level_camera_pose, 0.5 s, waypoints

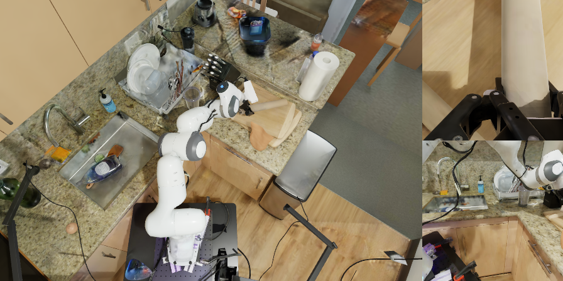R 234 1374 897, 53 83 14, 24 1 -97, 48. Camera 1617, 0 89 45, 100 0 0
R559843474553583514524501403048

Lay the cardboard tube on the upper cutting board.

R561853473555582514525500403047
